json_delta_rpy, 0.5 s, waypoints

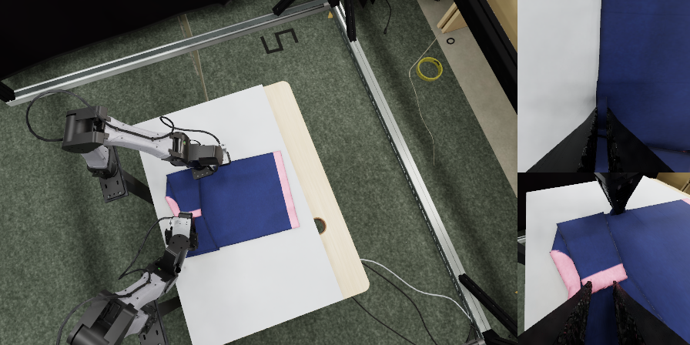R 211 -6 24, 36 71 -60, 89 -45 1, 31. L 329 147 19, 23 0 -97, -7 -100 -1, 12. Camera 383 -209 1218, 8 23 -97, 94 -33 0

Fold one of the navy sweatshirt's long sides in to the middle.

{"right": {"position": {"x": -2.8, "y": -2.0, "z": -4.8}, "rotation": {"roll": -1.2, "pitch": 0.9, "yaw": 0.0}}, "left": {"position": {"x": 2.9, "y": -21.5, "z": 82.3}, "rotation": {"roll": 9.6, "pitch": -1.2, "yaw": 0.0}, "grip": 0.00}}
